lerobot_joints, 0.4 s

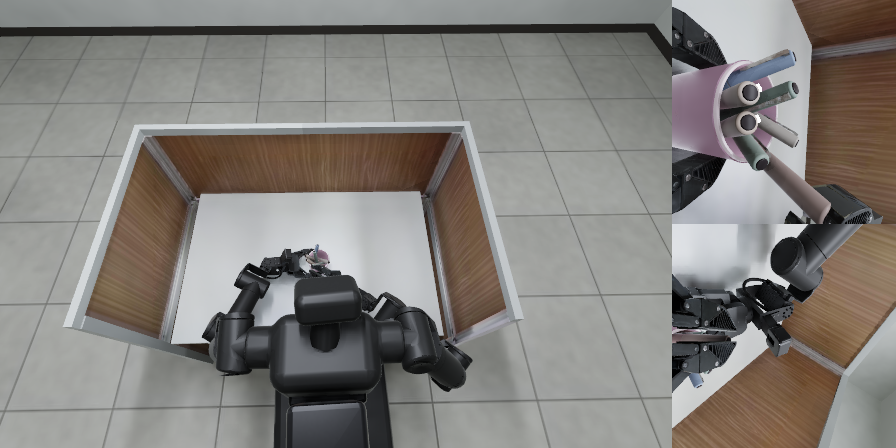R joints 14 -34 35 -117 16 -5 9, 335 51 162, 57 81 -16, 76 -44 49, 13. L joints -11 25 -29 -71 10 -13 -58, 403 26 38, 16 -94 -31, -99 -17 0, 88. Camera -116 -19 1400, 46 -1 -89, -2 -100 0
{"right_j1.pos": 14.5, "right_j2.pos": -33.6, "right_j3.pos": 35.2, "right_j4.pos": -117.1, "right_j5.pos": 16.3, "right_j6.pos": -5.3, "right_j7.pos": 9.3, "right_grip.pos": 12, "left_j1.pos": -11.5, "left_j2.pos": 24.9, "left_j3.pos": -29.0, "left_j4.pos": -71.0, "left_j5.pos": 9.6, "left_j6.pos": -13.3, "left_j7.pos": -57.8, "left_grip.pos": 81}

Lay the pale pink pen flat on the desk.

{"right_j1.pos": 15.5, "right_j2.pos": -34.0, "right_j3.pos": 35.1, "right_j4.pos": -119.7, "right_j5.pos": 16.7, "right_j6.pos": -3.5, "right_j7.pos": 9.6, "right_grip.pos": 0, "left_j1.pos": -11.5, "left_j2.pos": 24.9, "left_j3.pos": -29.0, "left_j4.pos": -71.0, "left_j5.pos": 9.6, "left_j6.pos": -13.3, "left_j7.pos": -57.8, "left_grip.pos": 74}
